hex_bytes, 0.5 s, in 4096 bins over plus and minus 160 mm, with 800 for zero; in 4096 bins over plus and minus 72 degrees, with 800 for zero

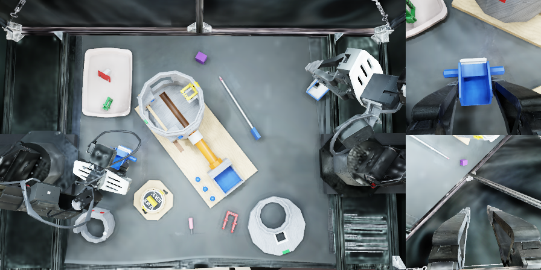R 226 496 173, -58 72 39, -68 -68 26, 24. L -231 790 7, 23 83 51, 92 -1 -39, 40. Camera 846, 2 99 10, 100 -2 0

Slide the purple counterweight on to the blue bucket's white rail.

8008008008008008009817B38028607DE80283AFFF
